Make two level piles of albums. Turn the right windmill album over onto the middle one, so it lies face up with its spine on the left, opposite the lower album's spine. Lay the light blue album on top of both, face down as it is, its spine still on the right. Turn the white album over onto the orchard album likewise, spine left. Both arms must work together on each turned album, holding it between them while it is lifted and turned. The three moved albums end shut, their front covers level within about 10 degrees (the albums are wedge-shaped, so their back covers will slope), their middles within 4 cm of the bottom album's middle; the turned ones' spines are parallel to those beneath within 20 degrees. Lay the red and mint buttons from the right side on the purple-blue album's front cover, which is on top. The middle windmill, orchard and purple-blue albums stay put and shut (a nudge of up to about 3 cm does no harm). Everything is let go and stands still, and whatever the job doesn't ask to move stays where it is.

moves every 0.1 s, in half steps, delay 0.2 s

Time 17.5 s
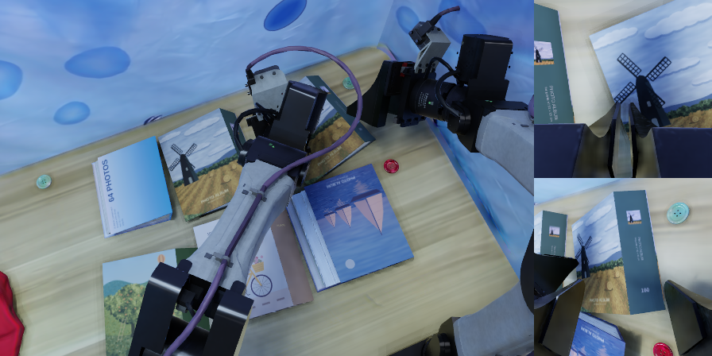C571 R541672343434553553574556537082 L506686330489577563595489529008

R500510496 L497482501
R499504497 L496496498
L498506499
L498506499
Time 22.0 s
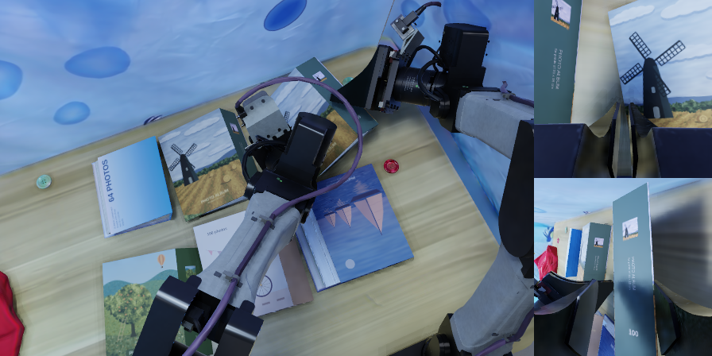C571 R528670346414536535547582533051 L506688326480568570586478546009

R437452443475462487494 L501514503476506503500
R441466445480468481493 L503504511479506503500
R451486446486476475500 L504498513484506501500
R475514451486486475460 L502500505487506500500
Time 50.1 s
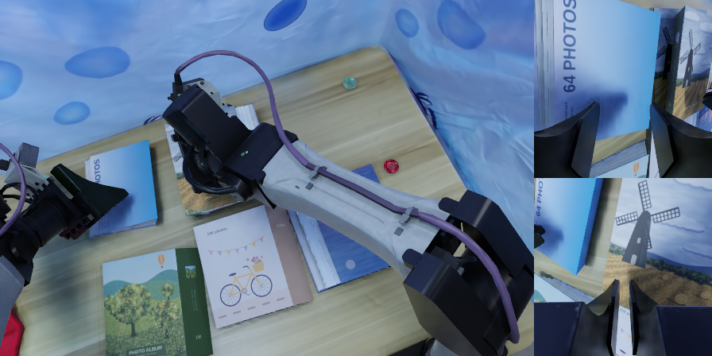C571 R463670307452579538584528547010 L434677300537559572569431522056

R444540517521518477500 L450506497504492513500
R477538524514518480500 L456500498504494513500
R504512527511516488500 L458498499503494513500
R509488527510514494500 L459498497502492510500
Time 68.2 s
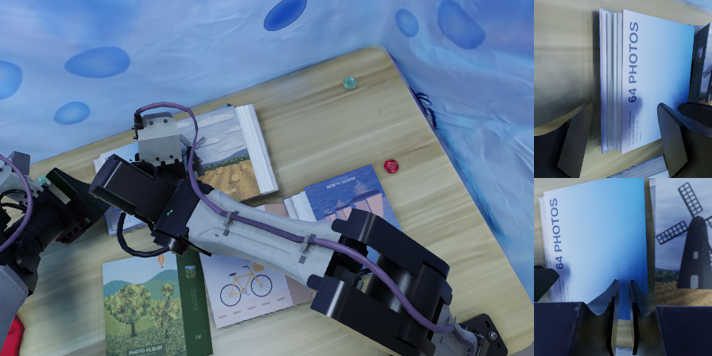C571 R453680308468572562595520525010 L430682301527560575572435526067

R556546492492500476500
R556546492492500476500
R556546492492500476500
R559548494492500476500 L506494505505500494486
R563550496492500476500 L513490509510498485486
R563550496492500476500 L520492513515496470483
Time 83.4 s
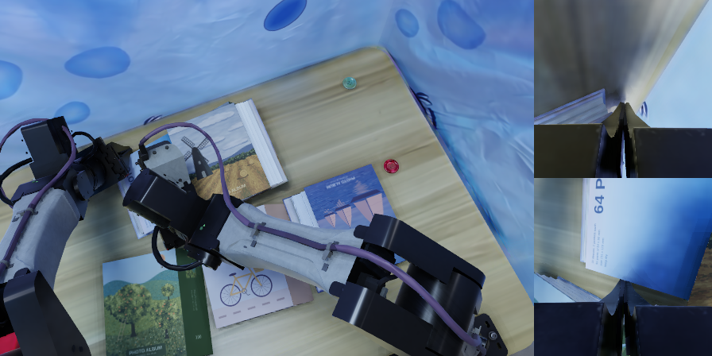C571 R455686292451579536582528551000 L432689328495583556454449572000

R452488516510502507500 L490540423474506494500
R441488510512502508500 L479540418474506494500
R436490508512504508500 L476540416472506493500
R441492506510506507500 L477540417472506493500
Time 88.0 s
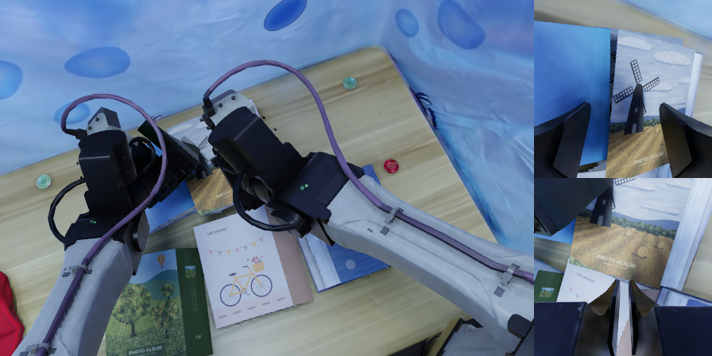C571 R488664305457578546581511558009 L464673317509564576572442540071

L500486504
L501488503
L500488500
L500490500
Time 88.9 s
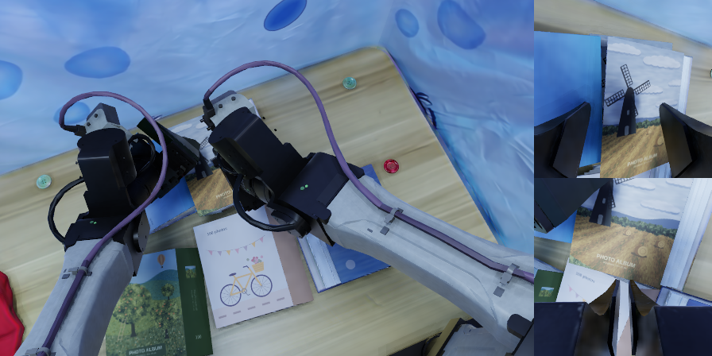C571 R488664305457578546580511558009 L464671318509562578572442538071

hold
L500500518500498500500
L502502535502498501500
L497504555505494503500
L491520565505494503500
L490544560501492503500
L488554554500490504500
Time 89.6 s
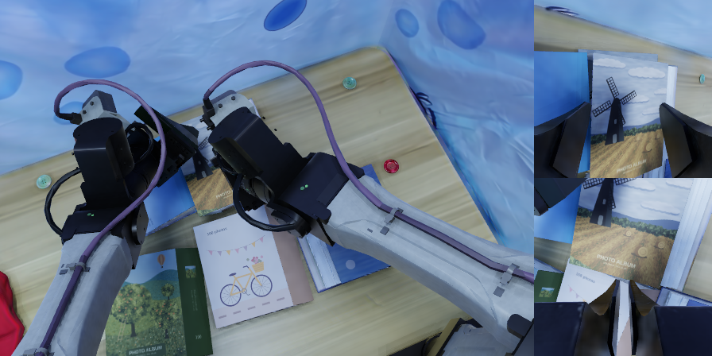C571 R488664305456577546580511558009 L464666324508557582573440534071

L497544546501492503500
L505532543502492501500
L513532536
L518536531
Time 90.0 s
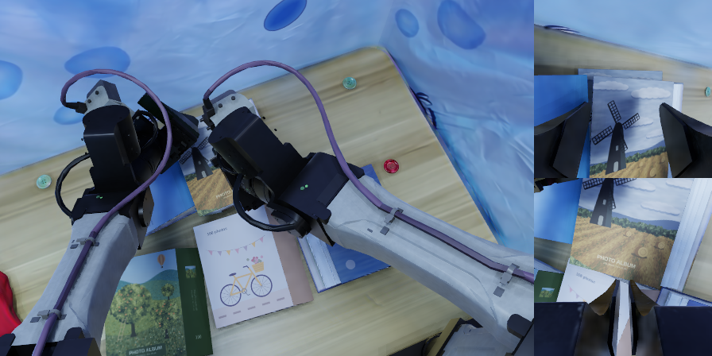C571 R488664305456577546580511558009 L463670330506557582573442536071

L511548519
L503558511
L492570498494496499500
L485580486494496499500
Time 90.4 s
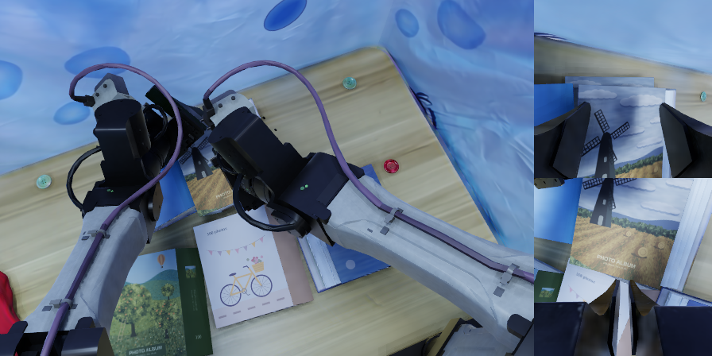C571 R488664305456577546580511558009 L465669333505555584573441534071

L477580479491496500500
L473580473487496498500
L470578471483498498500
L464576468483498498500
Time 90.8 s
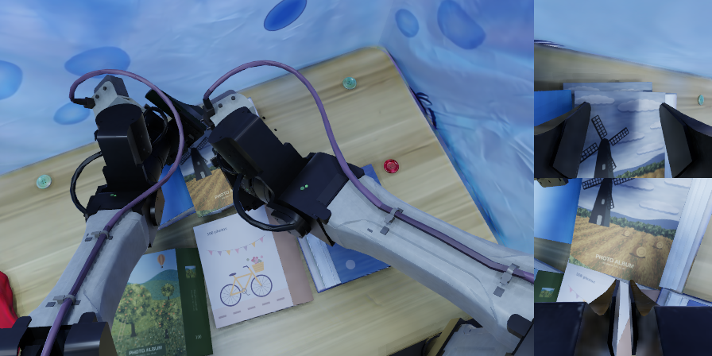C571 R488664305456577546580511558009 L464670333504551586573439532071

L466572469482498500500
L473566470480498499500
L501546471479500498500
L527522473479502498500
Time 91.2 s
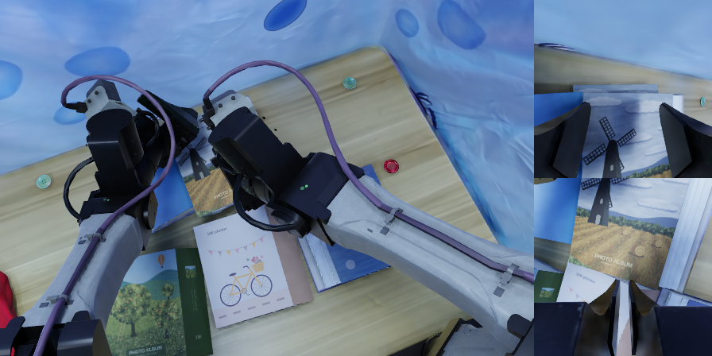C571 R488664305456577546580511558009 L461671332504551586572439533071

L545518451478506495500
L557516428476510494500
L559518416480508494500
L550524411483506494500
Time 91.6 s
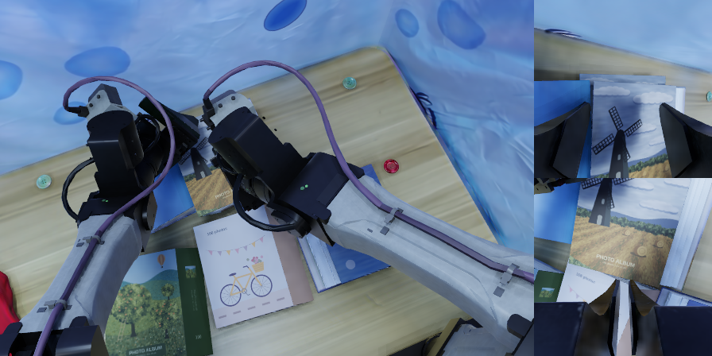C571 R488664305456577546580511558009 L464672328506556582573441535071

L538534430488504494500
L525544447489502495500
L502550461493500496500
L489550465496498495500
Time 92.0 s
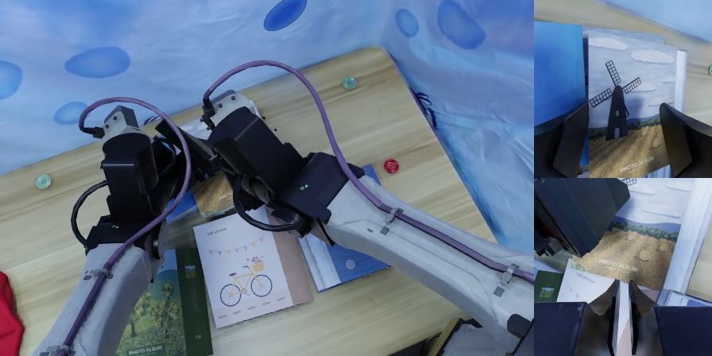C571 R488664305456577546580511558009 L470673318508560579573442536071

L479550462493498496500
L473550461488500496500
L461550458484498496500
L453552456482498500500
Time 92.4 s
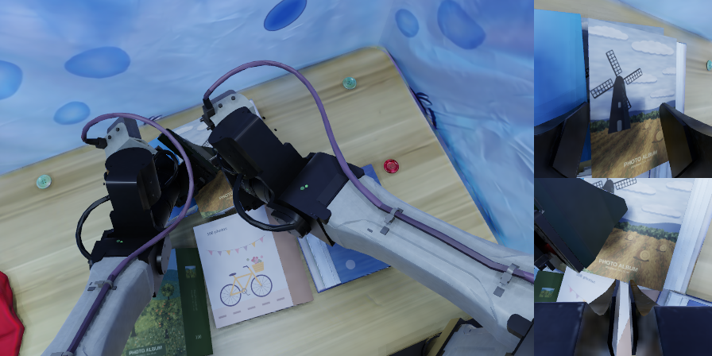C571 R488664305456577546580511558009 L471673316510556582573440532071

L449554454481496502500
L449556454481496502500
L454558454480496503500
L463554459481498502500
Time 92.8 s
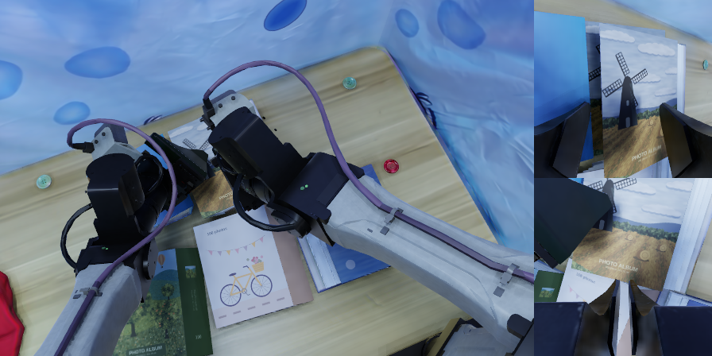C571 R488664305456577546580511558009 L465673314511555583572438532071

L479550462481500502500
L489548465482500500500
L494546468483500498500
L494546468483500498500
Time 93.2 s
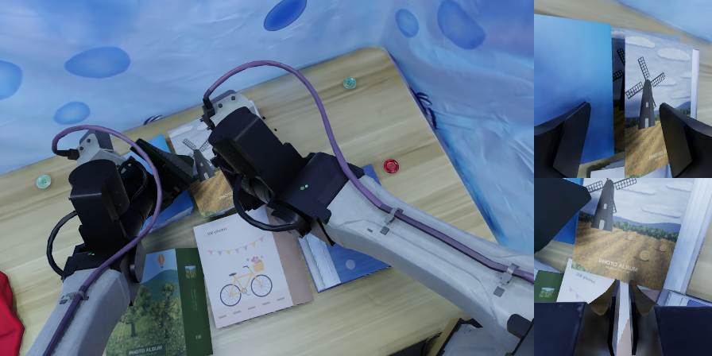C571 R488664305456577546580511558009 L461674313509556582572439533071

L494546468483500498500
L494546468483500498500
L498544470483500498500
L498542472483500498500
L499542475483500498500
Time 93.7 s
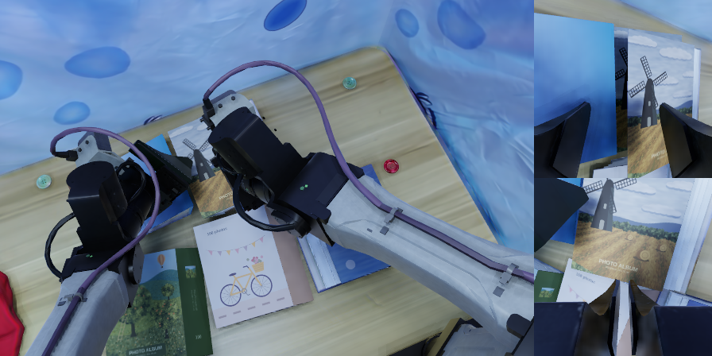C571 R488664305456577546580511558009 L461674312509556582572439533071

L499542475485500499500
L500538478485500499500
L500538478485500499500
L500538478485500499500
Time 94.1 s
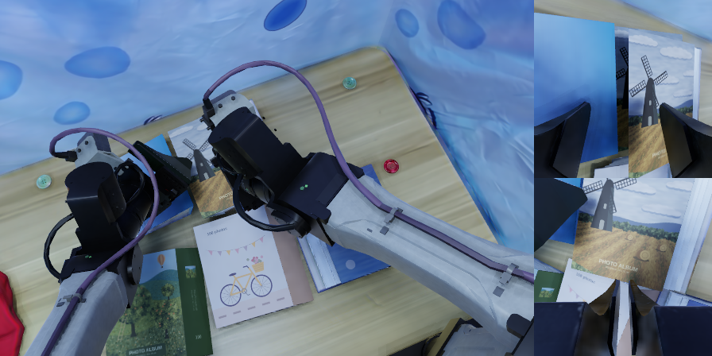C571 R488664305456577546580511558009 L460674312510556582572439533071

L500538478485500499500
L497494489494498499500
L495452502503498499500
R478502507499502497523 L450444475497498501500
R458502512499506493523 L406438455496498500500
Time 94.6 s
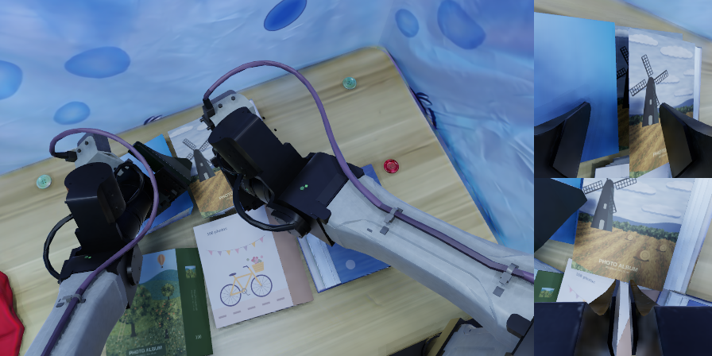C571 R488664305456577546580511558009 L460674310510558581572440534071

R408504523502514487540 L369434444
R370498526505520482540 L362434445509504505500
R362504524507522481540 L375450445511510505500
R382516521506526479525 L385462444510516507500
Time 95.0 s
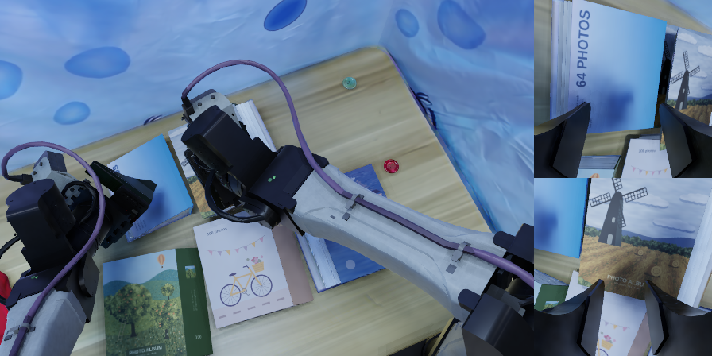C571 R478667307460580546582508557052 L443673299506566575568443545071

R417526518504526475512 L385468453512516508500
R434528520504526475500 L381470464513516509500
R455530513501522476500 L407472489515518510500
R472534506501520476500 L436484503513518509500
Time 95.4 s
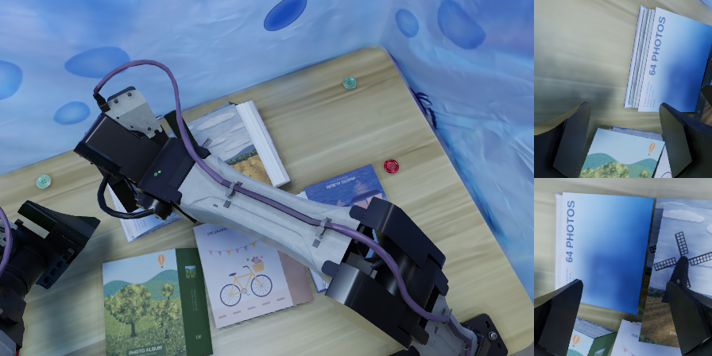C571 R451672312469580552586500551086 L420674283505569573567444549071

R503538499499516479500 L471482517512516506500
R525538495500512482500 L484474528514514507500
R535524493499508484500 L485466535516510508500
R528512498501506489500 L479464537516508508500
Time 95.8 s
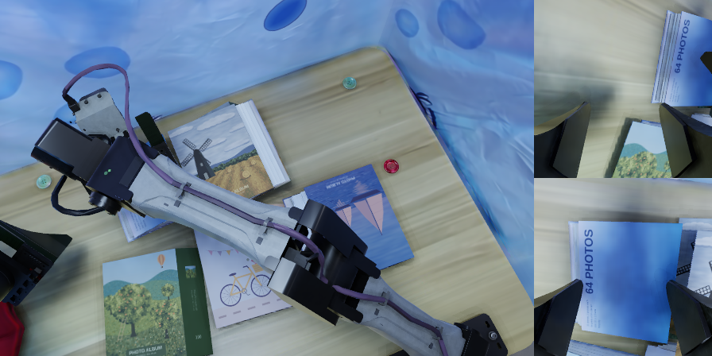C571 R444677313476581554589496546086 L414676278508570571568444547071

R517494502503504495500 L476464537516506508500
R515494501503504495500 L476464537516504508500
R514490503503504495500 L479472532514502507500
R513488502505504496500 L486482522511502505500
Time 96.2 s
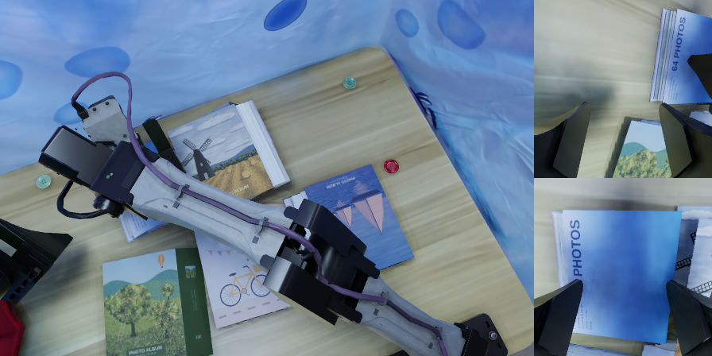C571 R446681312480583553589493545086 L414674280510568573570443543071

R511490501 L490490515507500504500
R509490500 L493492510504500505500
R508492497 L495494506
R504490497 L497496505
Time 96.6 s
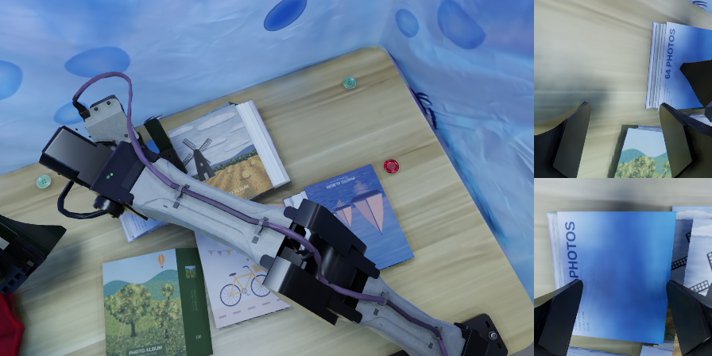C571 R447680313482582554590491543086 L412672282509565575572443540071

R501490498 L498498504
R499490497
R496490498
R496490498
